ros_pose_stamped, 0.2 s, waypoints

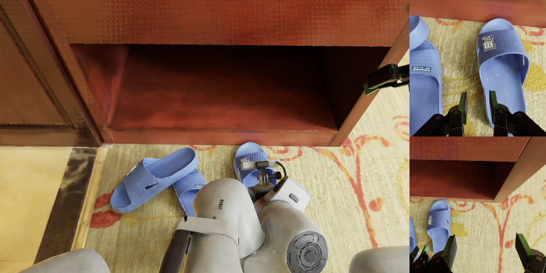R 354 -357 384, 48 1 -88, 1 -100 0, 87. L 258 -90 105, 63 5 -78, 8 -100 0, 35. Camera -46 47 801, 58 -4 -81, -6 -100 0
right_pose: {position: {x: 0.3538, y: -0.3568, z: 0.3844}, orientation: {x: -0.969, y: -0.005, z: -0.248, w: 0.003}}
right_gripper: {position: 0.0869}
left_pose: {position: {x: 0.2579, y: -0.0899, z: 0.1049}, orientation: {x: -0.942, y: -0.040, z: -0.334, w: 0.013}}
left_gripper: {position: 0.0354}

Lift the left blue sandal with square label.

right_gripper: {position: 0.0876}
left_pose: {position: {x: 0.2632, y: -0.0916, z: 0.1085}, orientation: {x: -0.936, y: -0.041, z: -0.350, w: 0.008}}
left_gripper: {position: 0.0358}
